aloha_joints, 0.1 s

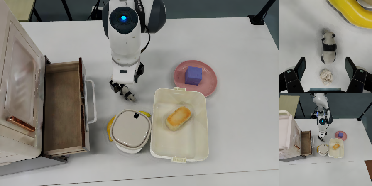R joints -1 26 8 -93 -4 120 -32, 676 65 79, 0 0 -100, 65 -76 0, 74. Camera 1023 96 746, -43 2 -90, -1 100 3
[-0.026, 0.454, 0.145, -1.622, -0.076, 2.092, -0.554, 0.83]

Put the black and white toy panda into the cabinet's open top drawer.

[-0.022, 0.513, 0.141, -1.604, -0.086, 2.133, -0.550, 0.83]
